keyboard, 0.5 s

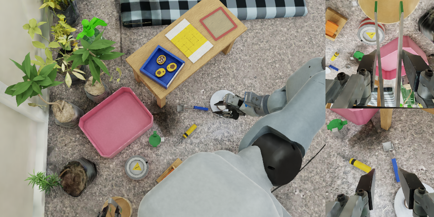R 211 1246 322, -62 77 15, 25 1 97, 32. L -177 1184 -55, 4 89 46, -100 1 8, 32. Camera 1436, 0 97 25, 100 0 0

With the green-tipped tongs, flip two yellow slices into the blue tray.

L> f27 x2
